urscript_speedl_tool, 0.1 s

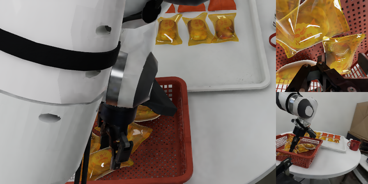R -159 815 507, -28 93 -25, 41 -12 -91, 63. Camera 855, -9 76 64, 99 12 0

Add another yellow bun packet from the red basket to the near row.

speedl(in_tool([-0.002, 0.003, -0.001, 0.00, 0.00, 0.00]), a=5)
rq_move(189)
